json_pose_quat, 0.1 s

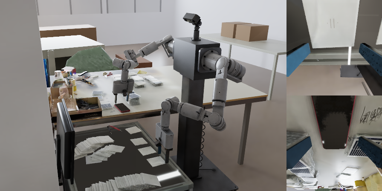R 445 -306 132, 4 -31 -95, 99 11 0, 89. L 392 382 26, 3 0 -100, 2 -100 0, 94. Camera 985 1678 921, -32 -88 -34, -94 34 0
{"right": {"position": [0.445, -0.306, 0.132], "rotation": [0.120, 0.661, 0.734, -0.105], "gripper": 0.089}, "left": {"position": [0.392, 0.382, 0.026], "rotation": [0.001, -1.000, -0.008, -0.015], "gripper": 0.094}}

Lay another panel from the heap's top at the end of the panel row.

{"right": {"rotation": [0.120, 0.661, 0.733, -0.105]}, "left": {"position": [0.395, 0.383, 0.041], "rotation": [0.001, -1.000, -0.013, -0.018]}}
